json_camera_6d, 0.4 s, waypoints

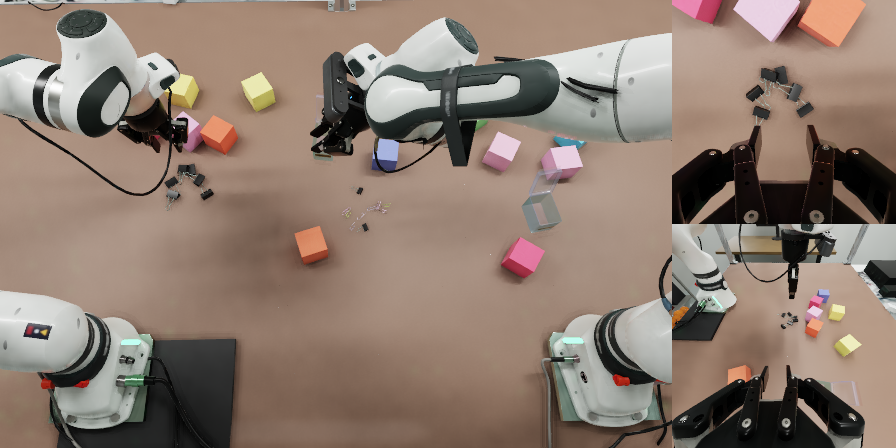R -36 -166 910, -63 31 71, -5 -93 36, 33. L -363 -167 987, 1 35 94, 100 0 -1, 46. Camera 1036, -1 -35 -94
{"right": {"position": [-0.036, -0.166, 0.910], "rotation": [-0.775, -0.190, -0.603, -0.049, -0.933, 0.357], "gripper": 0.033}, "left": {"position": [-0.363, -0.167, 0.987], "rotation": [0.008, -0.935, 0.354, 1.000, 0.003, -0.015], "gripper": 0.046}}

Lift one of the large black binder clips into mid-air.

{"right": {"position": [-0.036, -0.166, 0.910], "rotation": [-0.775, -0.188, -0.603, -0.051, -0.933, 0.355], "gripper": 0.033}, "left": {"position": [-0.409, -0.088, 1.064], "rotation": [0.396, -0.861, 0.320, 0.918, 0.368, -0.148], "gripper": 0.045}}
